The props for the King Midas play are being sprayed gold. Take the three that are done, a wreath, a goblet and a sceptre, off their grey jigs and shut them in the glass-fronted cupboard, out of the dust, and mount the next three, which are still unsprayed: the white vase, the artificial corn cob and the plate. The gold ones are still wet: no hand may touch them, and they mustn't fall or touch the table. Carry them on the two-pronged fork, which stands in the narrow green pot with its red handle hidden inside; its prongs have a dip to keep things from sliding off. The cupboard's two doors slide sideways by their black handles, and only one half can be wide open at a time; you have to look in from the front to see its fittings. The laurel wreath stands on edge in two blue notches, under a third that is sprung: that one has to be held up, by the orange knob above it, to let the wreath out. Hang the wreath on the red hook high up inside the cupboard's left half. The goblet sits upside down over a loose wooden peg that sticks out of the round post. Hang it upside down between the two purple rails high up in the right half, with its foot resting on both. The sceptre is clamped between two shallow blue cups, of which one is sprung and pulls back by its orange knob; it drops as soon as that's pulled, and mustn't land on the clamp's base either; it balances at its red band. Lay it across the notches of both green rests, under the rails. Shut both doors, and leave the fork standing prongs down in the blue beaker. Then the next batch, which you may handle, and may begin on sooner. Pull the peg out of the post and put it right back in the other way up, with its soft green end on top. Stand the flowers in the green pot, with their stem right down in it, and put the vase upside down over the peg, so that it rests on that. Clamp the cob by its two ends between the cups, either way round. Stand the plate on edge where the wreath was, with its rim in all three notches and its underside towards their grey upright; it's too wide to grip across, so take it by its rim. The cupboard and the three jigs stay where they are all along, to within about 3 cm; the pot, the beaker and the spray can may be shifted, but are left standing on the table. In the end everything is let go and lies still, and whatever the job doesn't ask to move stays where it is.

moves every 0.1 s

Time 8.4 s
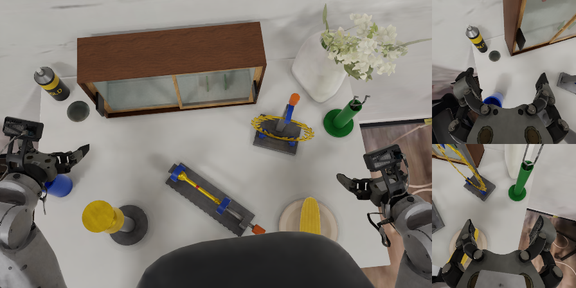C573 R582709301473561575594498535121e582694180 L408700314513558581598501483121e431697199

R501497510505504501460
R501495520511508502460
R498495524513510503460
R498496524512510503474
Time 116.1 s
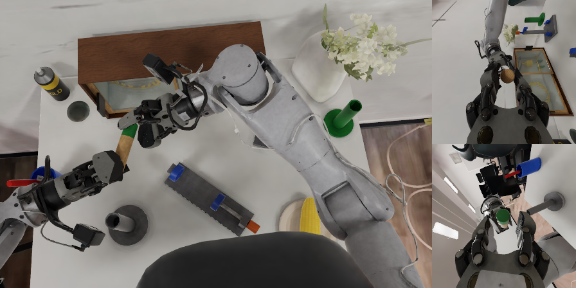C573 R452670306411536471541591489059e561669270 L453669290590500543500600500027e373640193

R495503498
R496502498
R497501498500500500460
R498501499500500500460
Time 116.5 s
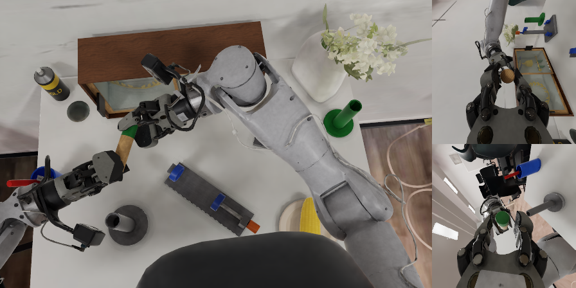C573 R451671306411536471541591489039e560669270 L453669290590500543500600500027e373640193

R499501498500499500460
R499501498500499500471
R499501498500500499473
R499501498500500499473
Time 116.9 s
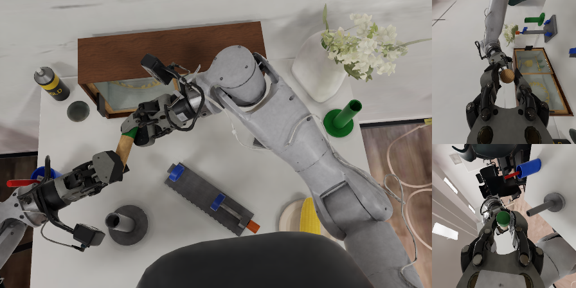C573 R451671306411536472541591489028e560669270 L453669290590500543500600499027e373640193

R499501498500499500473
R499501498
R499501498
R499501498
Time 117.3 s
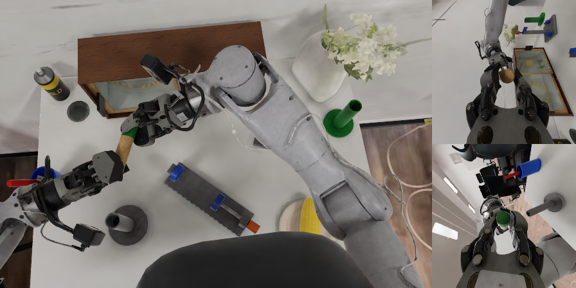C573 R451671306411536471541591490027e560668270 L453669290590500543500600500027e373640193

R499501498
R500501498
R500501498
R500501498
R500501498
R500501498
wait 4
L500500501500500500533
L500500501500500500533
L500500500500500500529
R500498503 L500502499499500500510
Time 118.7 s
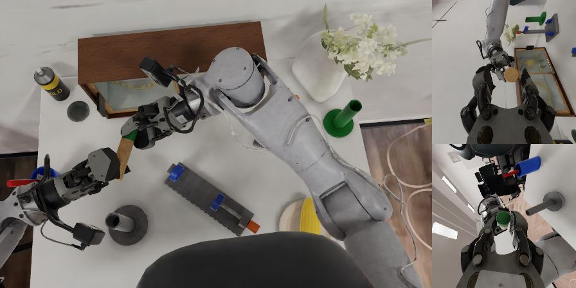C573 R451672304412537470541591490027e560669270 L453668291590499543501600500059e373640193

R500497503 L500502499
R500497503 L500503499
R500498503 L500503498
R500498503 L500503498
R500498502 L490503494
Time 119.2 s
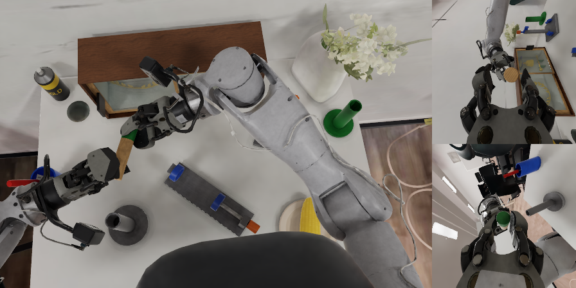C573 R451672305412537470541591490027e560669270 L453667290590499544501600501060e373637193

R500498502 L480503489
R500498502 L475507487
R500498502 L475509486497501502500
R498499499506498499490 L471511492497501503500e503463517
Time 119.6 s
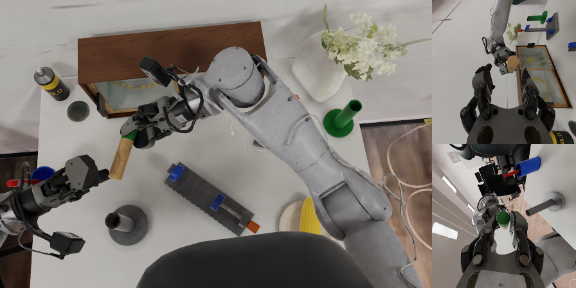C573 R451672305412537470541591491027e560668270 L443667287590498543502600501060e372619199

R495501495513495499490 L465509499497501503500
R495500493511495499490 L472504503
R495502493510494498490 L472504505
R494502493513493498490e501488507 L468503504
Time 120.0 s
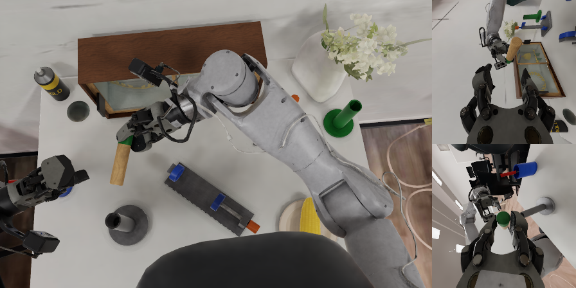C573 R449673303415543470543590506027e560666271 L433668287591500542500600500060e372618199

R495501494511495499490 L473502504
R496502494511495498490 L473503504
R496504494514494498490 L467503504
R496501494511494499490 L472502505
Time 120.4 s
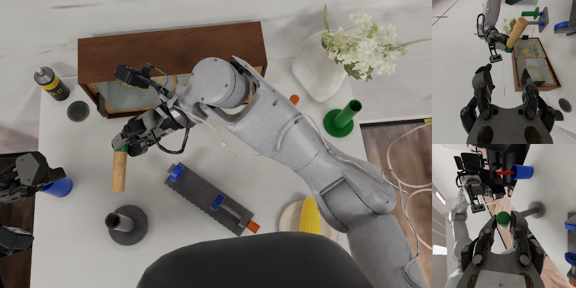C573 R447674299418550471543586527027e560663273 L420669289591501542500600499060e372627195

R494501493511494499490 L487499504
R493503492515493498490 L497500500
R492503489517491498490 L500502498
R491502489517491498490 L500503498
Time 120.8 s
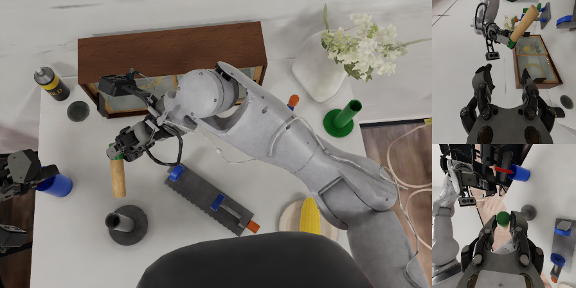C573 R444675296423558474541577548027e558660275 L418668290590500543500600500060e372631194

R492503490517491498490 L500503498
R491502489518491498490 L500503499
R492503490518492498490 L500502499
R491502489517491498490 L500502498
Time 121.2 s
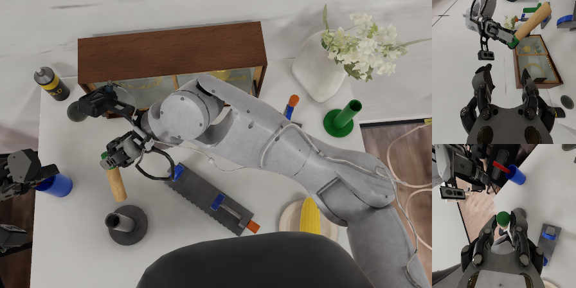C573 R441677293427565479537564568027e557657276 L418668290590500543500600500060e372632194

R492503489517491498490 L500503498
R492502489517491498490 L500503498
R492502488517491498490 L501503498
R491502488517491498490 L501503498
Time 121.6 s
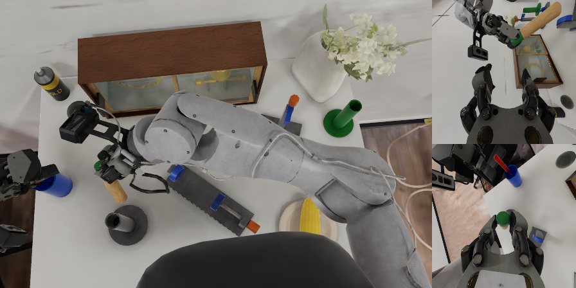C573 R438678289431571487529544585027e555653277 L418668290590500543500600500060e372631194

R490503483517491498490 L500503498
R490503478517491498490 L500503498
R489502473516491498490 L500503498
R490501473514493498490 L500503498
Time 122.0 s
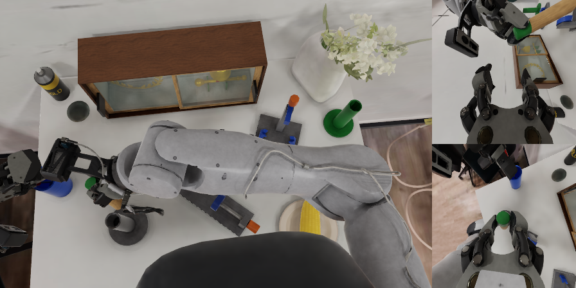C573 R434680280434575497518520596027e552650277 L418668290590500543500600500060e372631194

R492501477511494499490 L500502498
R494501481509495499490 L500502499
R495501486507496499490 L500502499
R495500487506497499490 L500502499
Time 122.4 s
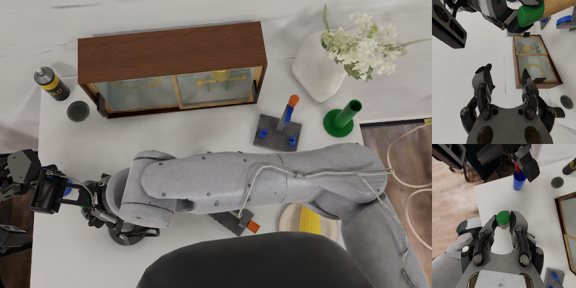C573 R432680273436576502513508599027e549648277 L418668290590500543500600500060e372631194

R496500491505498500490e494502498 L500502498
R497500492504498500490e496503498 L500502498
R498500493 L500502499
R498499494502499500490 L501502499
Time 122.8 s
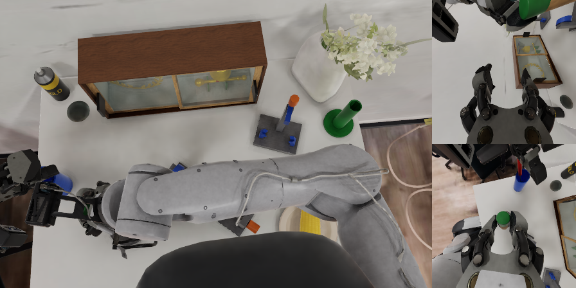C573 R431680270436576504511504599027e548648277 L417668290590500543500600500060e372631194

R498500495503498499490 L501502499
R498500495503498499490 L500502499
R498500496 L500502499
R499500498 L500503499
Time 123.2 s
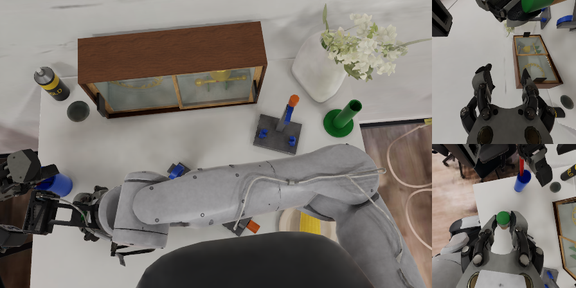C573 R430680268436577505509501600027e547647277 L418668290590500543500600500060e372631194

R500500499 L500503498
L500502498
L501502499
hold
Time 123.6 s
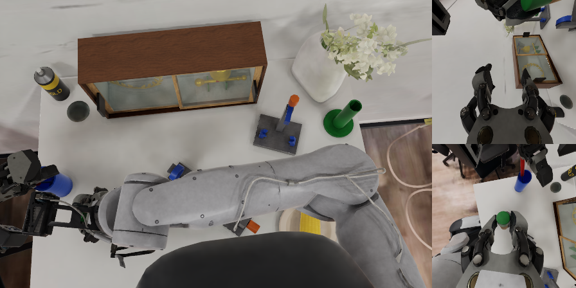C573 R430680267436577505509501600027e546647277 L417668290590500543500600500060e372631194

hold
L500502499
L500502498
hold
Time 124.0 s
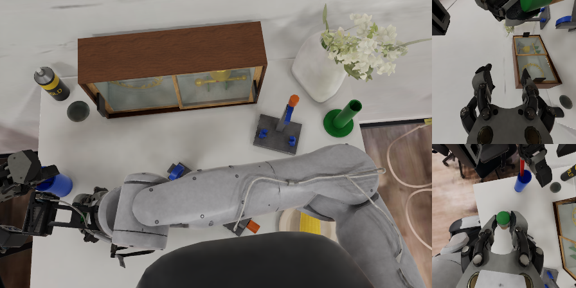C573 R430680268436577505509501600027e546647277 L417668290590500543500600500060e372631194

hold
hold
hold
R500499500501500500490
R500498500502499500490
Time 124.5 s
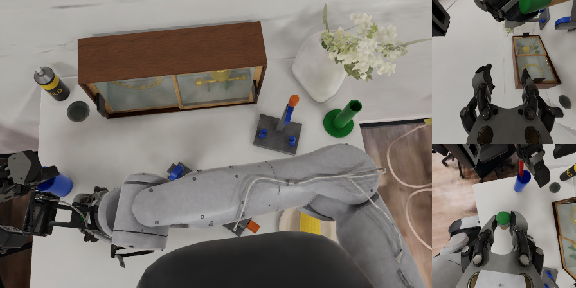C573 R430680268436577505509500600027e546647277 L418669289590500543500600499060e372631194

R500503499
R500509499
R500513499
R500513499
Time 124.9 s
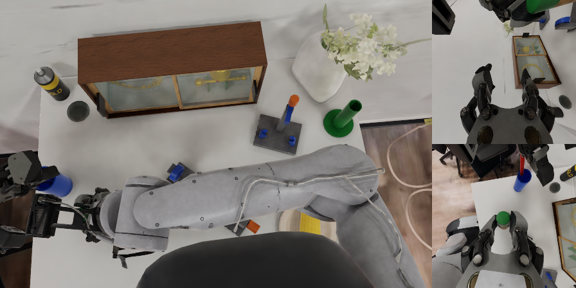C573 R430683268436577506508499600027e547648277 L418669289590500543500600499060e372631194

R499508499500500503490
R498503500500500506490
R503502499500500509490
R508503499500500511490
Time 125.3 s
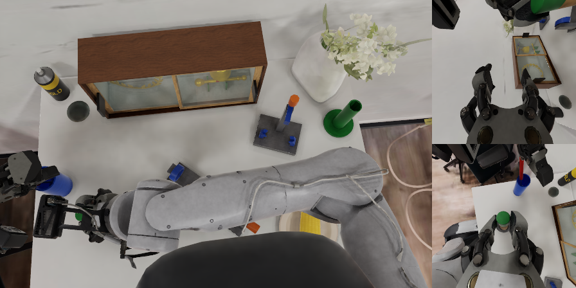C573 R430684268429570507508498600027e552653276 L418669289590500543500600499060e372631194

R511505498500500511490
R512505499500500510490
R512504499500500510490
R511503499501500511490e527523490
